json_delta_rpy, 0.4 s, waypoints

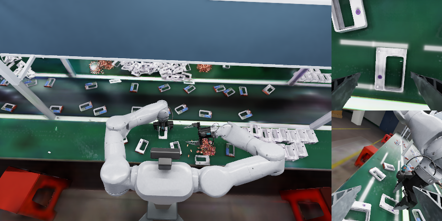R 316 -132 224, 0 96 -30, 87 15 47, 82. L 426 10 58, -10 -9 -99, -8 99 -8, 82. Camera -147 10 1258, 52 -1 -85, 3 -100 3

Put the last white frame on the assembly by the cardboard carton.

{"right": {"position": {"x": -0.2, "y": 0.2, "z": -0.1}, "rotation": {"roll": 0.0, "pitch": 0.0, "yaw": -0.1}, "grip": 1.00}, "left": {"position": {"x": 22.8, "y": 4.4, "z": 10.2}, "rotation": {"roll": 6.3, "pitch": -5.1, "yaw": -4.2}, "grip": 1.00}}
